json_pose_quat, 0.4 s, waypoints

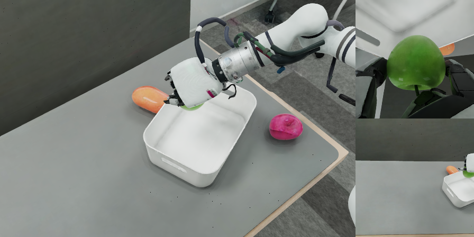R 389 -281 157, 44 -45 -77, 68 73 -4, 76, tips 33 19 156, 31 122 164, 8 64 88, -10 70 89, -30 71 85. Camera 161 222 766, 28 -54 -79, -88 -47 0
{"arm": {"position": [0.389, -0.281, 0.157], "rotation": [0.306, 0.339, 0.879, -0.139], "gripper": 0.076, "thumb": [0.033, 0.019, 0.156], "index": [0.031, 0.122, 0.164], "middle": [0.008, 0.064, 0.088], "ring": [-0.010, 0.070, 0.089], "little": [-0.030, 0.071, 0.085]}}

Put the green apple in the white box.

{"arm": {"position": [0.388, -0.284, 0.088], "rotation": [0.307, 0.339, 0.878, -0.139], "gripper": 0.048}}
